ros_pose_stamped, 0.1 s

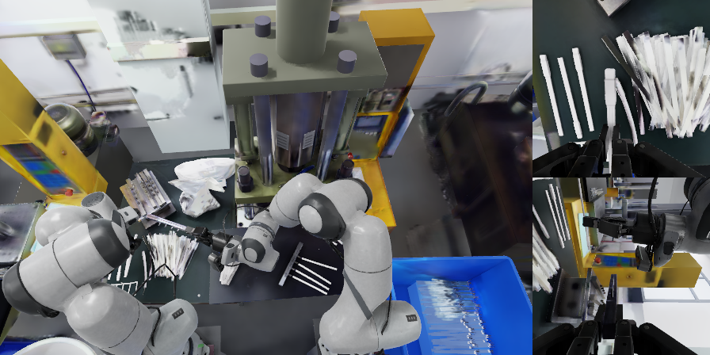R 399 258 192, 42 91 -2, 1 2 100, 16. L 361 503 117, -13 1 -99, -9 -100 0, 8. Camera -101 -28 1327, 53 -1 -85, -6 -100 -2
right_pose: {position: {x: 0.3987, y: 0.2585, z: 0.1918}, orientation: {x: 0.155, y: 0.697, z: 0.683, w: 0.150}}
right_gripper: {position: 0.0161}
left_pose: {position: {x: 0.3612, y: 0.5032, z: 0.1166}, orientation: {x: -0.997, y: 0.047, z: 0.068, w: 0.001}}
left_gripper: {position: 0.0079}

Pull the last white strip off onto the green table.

right_pose: {position: {x: 0.3987, y: 0.2585, z: 0.1917}, orientation: {x: 0.155, y: 0.697, z: 0.683, w: 0.150}}
right_gripper: {position: 0.0000}
left_pose: {position: {x: 0.3777, y: 0.5309, z: 0.0778}, orientation: {x: -0.997, y: 0.019, z: 0.071, w: 0.003}}
left_gripper: {position: 0.0001}
